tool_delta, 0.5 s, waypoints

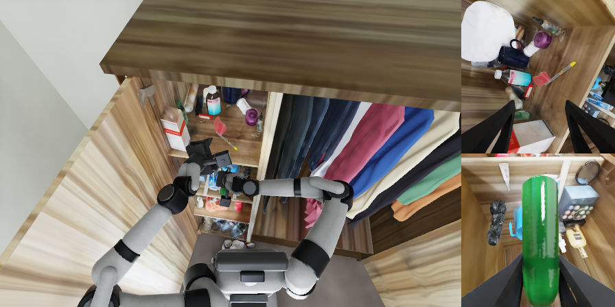R -33 1010 509, -13 84 53, -97 -21 9, 34. L -73 702 470, 39 43 82, 26 80 -54, 58. Camera 860, -1 84 54, 100 2 0

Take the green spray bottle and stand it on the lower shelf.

R488484573505474491466 L488467555497486458501
